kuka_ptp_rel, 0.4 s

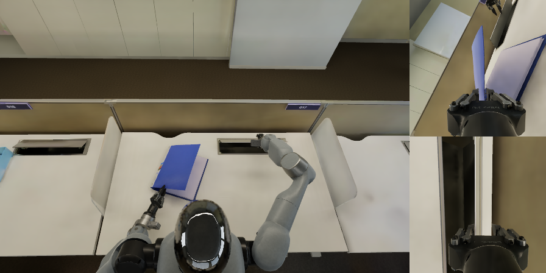R joints 27 60 -117 53 45 -4 -13, 758 -389 194, 63 -1 -78, 78 -1 63, 39. L joints 101 -49 -13 -102 39 -6 -26, 419 203 194, 92 -37 -7, -22 -36 -91, 18. Camera -123 13 1502, 57 -3 -82, -2 -100 3

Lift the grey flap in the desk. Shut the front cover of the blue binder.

R: PTP_REL {A1 -2.85, A2 4.45, A3 1.37, A4 -11.95, A5 1.48, A6 3.98, A7 -6.42}
R: GRIP(36.9)
L: PTP_REL {A1 -1.24, A2 6.96, A3 0.92, A4 -4.25, A5 4.89, A6 4.84, A7 10.59}
L: GRIP(27.1)
